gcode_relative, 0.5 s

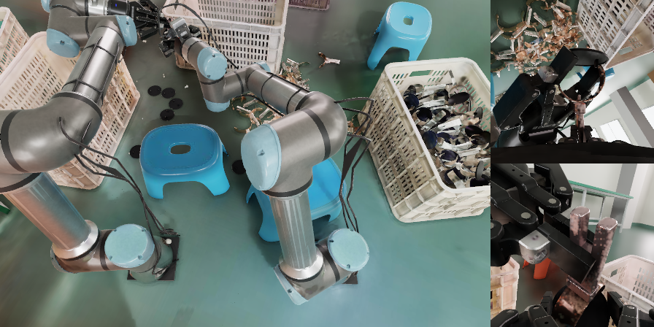R 665 242 387, 79 54 -29, 60 -79 14, 65. L 621 230 462, 16 -93 -33, 90 -1 44, 9. Camera -177 -20 1017, 48 1 -88, 2 -100 0

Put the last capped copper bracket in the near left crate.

T1 G91 G1 X0.1 Y-0.5 Z-0.4 A0.0 B0.0 C0.0 S31.1
T2 G91 G1 X0.0 Y0.0 Z0.0 A0.0 B0.0 C0.0 S0.2
